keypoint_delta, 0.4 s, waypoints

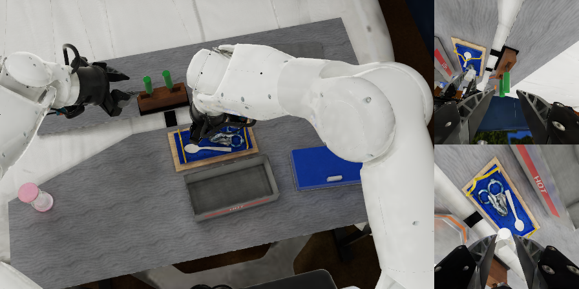R -40 919 408, -15 99 7, -39 1 -92, 33. L -187 830 461, 57 70 42, -59 0 81, 42. Camera 1143, 0 93 36, 100 0 0

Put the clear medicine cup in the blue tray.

R497515500497500489505499508 L500500500497500504503500497
